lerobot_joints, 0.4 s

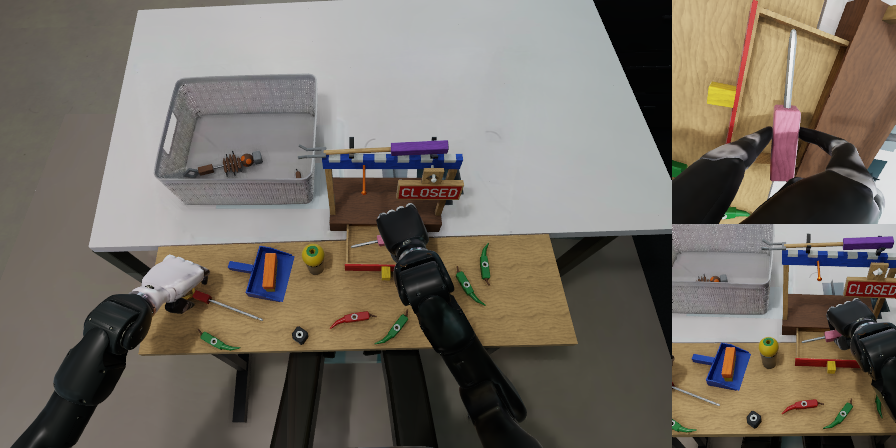R joints -36 -5 20 -7 -90 11 64, 506 -98 75, 25 3 -97, 95 21 25, 19, tips 2 93 166, 2 133 185, -10 96 122, -27 101 119, -48 106 117. L joints -25 50 -22 -11 40 4 -48, 430 292 35, -1 0 -100, 91 -42 -1, 42, tips -5 96 166, -3 155 173, 7 109 114, 24 112 115, 42 111 114. Camera 146 -12 862, 45 2 -89, -4 -100 -4
{"right_j1.pos": -36.1, "right_j2.pos": -5.3, "right_j3.pos": 20.1, "right_j4.pos": -7.4, "right_j5.pos": -89.7, "right_j6.pos": 10.8, "right_j7.pos": 64.0, "right_grip.pos": 21, "right_thumb_x.pos": 2.5, "right_thumb_y.pos": 92.7, "right_thumb_z.pos": 165.9, "right_index_x.pos": 1.5, "right_index_y.pos": 132.6, "right_index_z.pos": 184.5, "right_middle_x.pos": -10.4, "right_middle_y.pos": 95.9, "right_middle_z.pos": 121.6, "right_ring_x.pos": -27.3, "right_ring_y.pos": 101.2, "right_ring_z.pos": 119.4, "right_little_x.pos": -47.9, "right_little_y.pos": 105.7, "right_little_z.pos": 117.2, "left_j1.pos": -24.9, "left_j2.pos": 50.4, "left_j3.pos": -21.5, "left_j4.pos": -11.0, "left_j5.pos": 39.8, "left_j6.pos": 4.4, "left_j7.pos": -48.0, "left_grip.pos": 44, "left_thumb_x.pos": -4.8, "left_thumb_y.pos": 96.0, "left_thumb_z.pos": 165.6, "left_index_x.pos": -3.4, "left_index_y.pos": 155.0, "left_index_z.pos": 173.1, "left_middle_x.pos": 6.6, "left_middle_y.pos": 109.4, "left_middle_z.pos": 114.1, "left_ring_x.pos": 24.3, "left_ring_y.pos": 112.2, "left_ring_z.pos": 115.2, "left_little_x.pos": 42.3, "left_little_y.pos": 110.8, "left_little_z.pos": 113.8}

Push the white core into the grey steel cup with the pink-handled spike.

{"right_j1.pos": -35.8, "right_j2.pos": -0.4, "right_j3.pos": 8.4, "right_j4.pos": 0.4, "right_j5.pos": -88.4, "right_j6.pos": 10.7, "right_j7.pos": 64.9, "right_grip.pos": 0, "right_thumb_x.pos": 2.5, "right_thumb_y.pos": 92.6, "right_thumb_z.pos": 165.9, "right_index_x.pos": 1.5, "right_index_y.pos": 132.5, "right_index_z.pos": 184.5, "right_middle_x.pos": -10.4, "right_middle_y.pos": 95.9, "right_middle_z.pos": 121.6, "right_ring_x.pos": -27.2, "right_ring_y.pos": 101.2, "right_ring_z.pos": 119.3, "right_little_x.pos": -47.9, "right_little_y.pos": 105.7, "right_little_z.pos": 117.2, "left_j1.pos": -24.9, "left_j2.pos": 50.4, "left_j3.pos": -21.5, "left_j4.pos": -11.0, "left_j5.pos": 39.8, "left_j6.pos": 4.4, "left_j7.pos": -48.0, "left_grip.pos": 42, "left_thumb_x.pos": -4.8, "left_thumb_y.pos": 95.6, "left_thumb_z.pos": 165.7, "left_index_x.pos": -3.4, "left_index_y.pos": 155.5, "left_index_z.pos": 173.1, "left_middle_x.pos": 6.6, "left_middle_y.pos": 109.4, "left_middle_z.pos": 114.1, "left_ring_x.pos": 24.3, "left_ring_y.pos": 112.2, "left_ring_z.pos": 115.2, "left_little_x.pos": 42.3, "left_little_y.pos": 110.8, "left_little_z.pos": 113.8}
